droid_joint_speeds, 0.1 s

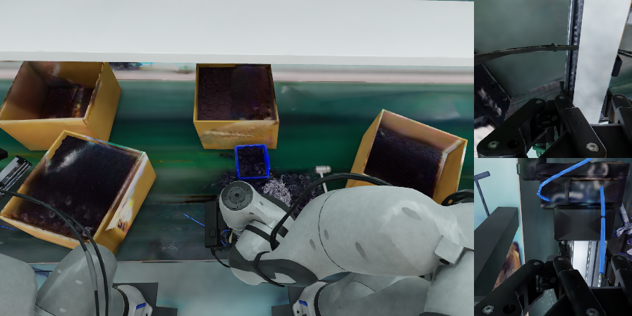R joints 39 -11 12 -168 -5 154 145, 211 -69 73, 2 -11 -99, 100 3 2, 33. L joints 65 18 -15 -124 28 136 -124, 318 755 101, -22 13 -97, -44 -90 -2, 33. Camera -8 -11 942, 50 -4 -87, -2 -100 3

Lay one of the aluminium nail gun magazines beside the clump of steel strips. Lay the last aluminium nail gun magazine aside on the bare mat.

[-0.04, 0.38, -0.01, 0.03, -0.08, 0.34, 0.14, 1.00, -0.10, 0.32, 0.15, 0.09, 0.15, 0.14, -0.18, 1.00]
